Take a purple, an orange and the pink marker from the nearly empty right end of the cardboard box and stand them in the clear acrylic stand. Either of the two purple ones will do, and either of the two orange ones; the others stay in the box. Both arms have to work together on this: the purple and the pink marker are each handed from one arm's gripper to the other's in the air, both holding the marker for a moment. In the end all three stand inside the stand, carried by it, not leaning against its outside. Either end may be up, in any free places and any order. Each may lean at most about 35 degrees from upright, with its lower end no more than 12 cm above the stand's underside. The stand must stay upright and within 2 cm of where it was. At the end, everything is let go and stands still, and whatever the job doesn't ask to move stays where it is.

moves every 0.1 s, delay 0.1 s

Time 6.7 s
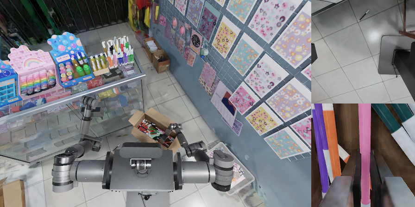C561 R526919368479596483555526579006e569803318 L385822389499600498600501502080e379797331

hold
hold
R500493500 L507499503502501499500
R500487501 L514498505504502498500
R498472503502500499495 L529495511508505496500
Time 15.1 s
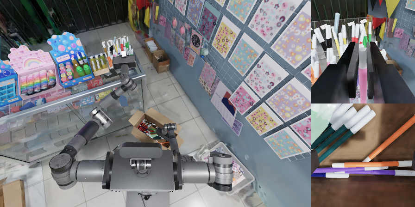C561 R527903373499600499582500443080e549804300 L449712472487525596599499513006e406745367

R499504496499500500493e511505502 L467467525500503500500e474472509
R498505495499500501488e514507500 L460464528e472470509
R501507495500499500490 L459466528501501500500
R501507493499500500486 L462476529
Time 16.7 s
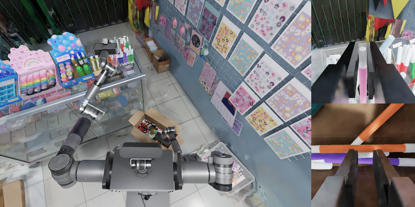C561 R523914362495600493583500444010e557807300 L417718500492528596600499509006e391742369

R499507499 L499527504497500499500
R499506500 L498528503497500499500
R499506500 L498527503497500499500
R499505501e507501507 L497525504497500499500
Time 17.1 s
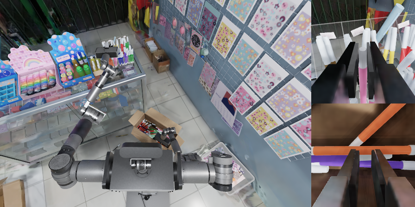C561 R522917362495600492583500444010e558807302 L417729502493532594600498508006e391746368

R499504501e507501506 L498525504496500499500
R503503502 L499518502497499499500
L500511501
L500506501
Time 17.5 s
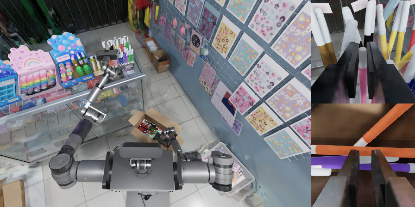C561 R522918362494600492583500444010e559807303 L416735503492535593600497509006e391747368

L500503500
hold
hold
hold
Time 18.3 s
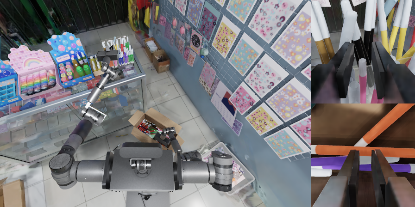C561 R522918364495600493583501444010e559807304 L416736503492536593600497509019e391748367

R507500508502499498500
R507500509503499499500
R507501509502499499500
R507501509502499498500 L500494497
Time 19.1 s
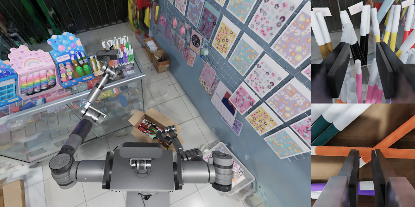C561 R527917371499600499584501446010e562806307 L420728495496535593600497506024e391751366

R504500505501499499500 L541502455502509499500
R502497502 L548512450501510500500
R502495500 L549513448501510500500
R500487500499495501500 L550513449501511500500
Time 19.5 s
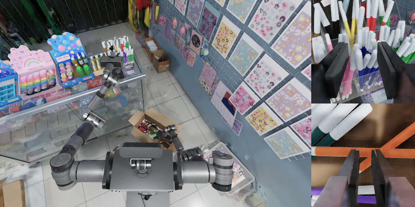C561 R529917372500600500584500446010e563807307 L436730477507534594600496494024e392761363

R499479501497490503500 L551512448501512500500
R500480503498479503507 L548515449501511499500
R501482504500468502507 L547517450501511499500
R501486503501464501514 L546523450501513500500e497526484
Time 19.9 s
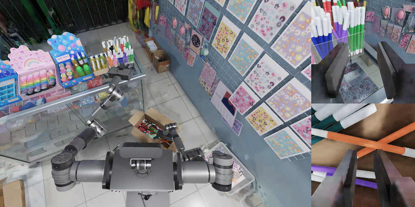C561 R529908371497600496599502484021e567808307 L459737452525531592597496475024e394774355

R502491503502463501511e516504502 L543527452502513500500e492526482
R503492502503463501514e518504502 L539532454502513500500
R505492503503462500511 L537538455501514500500
R504492502503462501514 L534544456501515500507
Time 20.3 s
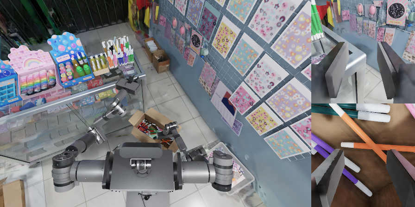C561 R529905371498600497594503535039e572809307 L474747435541528587591497458024e392785347

R503492503503462501511 L532549457501516500507
R504494502502464500514 L528555460500516501506e486538456
R503495502502465501511 L525559461501516501500e485536452
R501504503502480500500 L524560461501516499505
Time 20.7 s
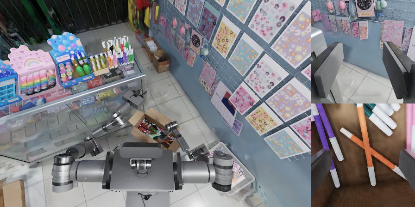C561 R530903372496600500558502581061e576810308 L489769416563524573576499435036e384799331

R499513503501496499500 L521562463500515500500
R499508501 L515547472500511501500
R498501500 L510535481500508502500e492510479
L504517492500504501500e500507487
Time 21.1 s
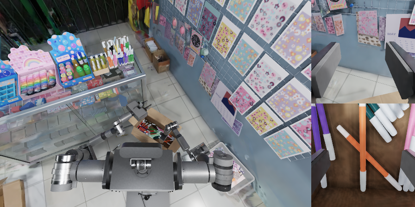C561 R530905373497600500557502582061e577809309 L495786406574524563564502424038e378805321

L500505498
hold
hold
hold
R498506503500500501493
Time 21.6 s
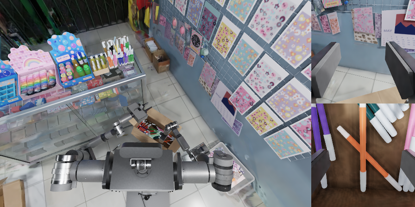C561 R530905373497600500557502582061e577809310 L495788405574525562564500423038e378806318

R496511506501500501492
R496517507501500501489
R495522507500500501492
R497520504
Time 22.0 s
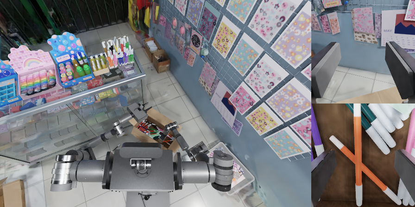C561 R528914376495600501556501582048e574808312 L495788405574525562564500423038e378806318

R498515502
R499510500
R499506499
R499502499500500500460
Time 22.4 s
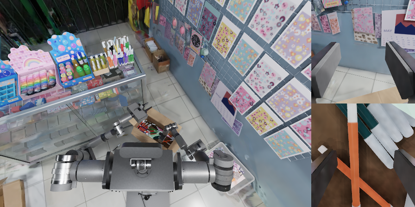C561 R528917376496600501557502582038e571806314 L495788405574525562564500423038e378806318

R500500500500500500460
R500500500500500500472
R501500500500500500491
hold
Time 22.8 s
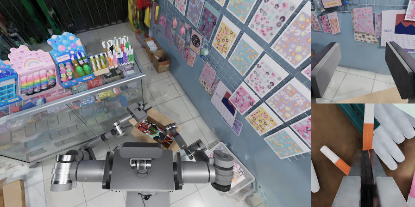C561 R527917376495600501556502582000e571806315 L495788405574525562564500423038e378806318

hold
hold
hold
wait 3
R500500500500500500534
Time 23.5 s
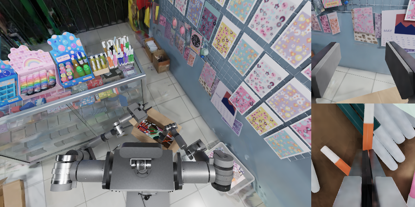C561 R527917376495600501556502583008e571806315 L495788405574525562564500423038e378806318

R499500500500500500534
R500500500500500500518
hold
hold
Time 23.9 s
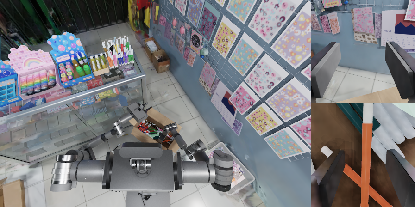C561 R528917376495600501556502583034e572806314 L495788405574525562564500423038e378806318

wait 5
R506500496499500499500
R511500492498501497500
R521499486497501495495
R527499482496500494495
R531500481495500493494
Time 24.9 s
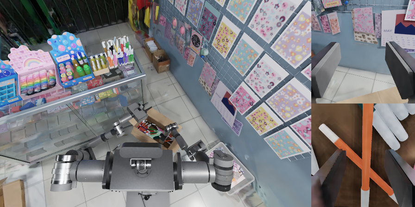C561 R536916370503600496557502582030e574808312 L495788405574525562564500423038e378806318

R530500480495501493495
R520504487497501496495
R511509493
R505507497
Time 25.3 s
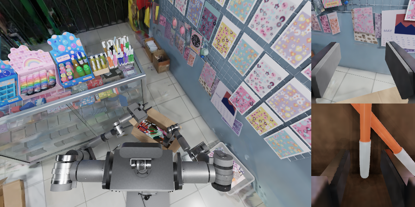C561 R543918365508599492558502582025e577809310 L495788405574525562564500423038e378806318

R503506498
R501504499500500499476
R500501500500500499476
R498499500500500500494
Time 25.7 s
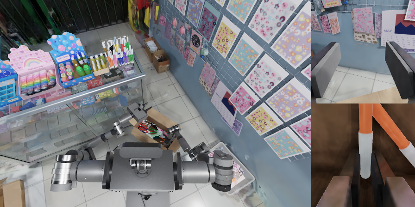C561 R544920364509599491558502581008e577809310 L495788405574525562564500423038e378806318

R500500500500500500494
R500500500500500500494
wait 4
R500494500
R499488501
R497474502501500502494
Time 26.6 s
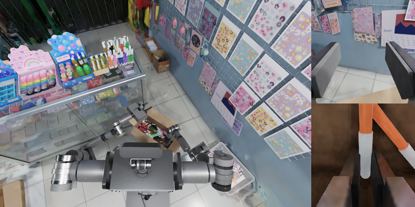C561 R544915365508599492557502582008e580810308 L495788405574525562564500423038e378806318

R498462503
R497450505506500507494
R494441506509499512494
R496440507511499514494
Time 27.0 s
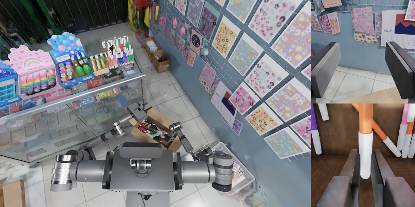C561 R541896367499600499557502582008e587812303 L495788405574525562564500423038e378806318

R492440512512500515494
R488446517512500517494
R483451524513499519494
R479455528514499521494
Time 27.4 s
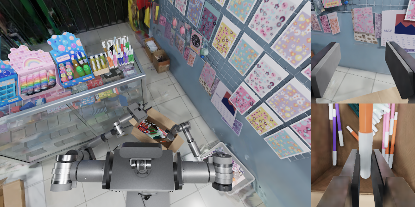C561 R534871374472595517555501584008e597814295 L495788405574525562564500423038e378806318

R477459532514499522494
R476460533513499523494
R475459534513499524494e496501492
R475459534513499523494e491502494
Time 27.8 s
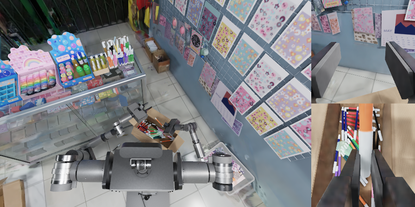C561 R521850391438570537551501586008e599814292 L495788405574525562564500423038e378806318

R473459533513499523494
R472459534514499524494
R472459532513499524494
R473461531511499523494
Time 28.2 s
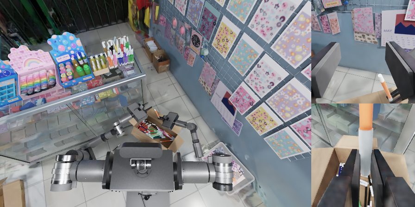C561 R510832404418535546549500587008e591814293 L495788405574525562564500423038e378806318

R474461532511499522494
R480471522508499516494
R487482514504499510494
R494492507502500504494
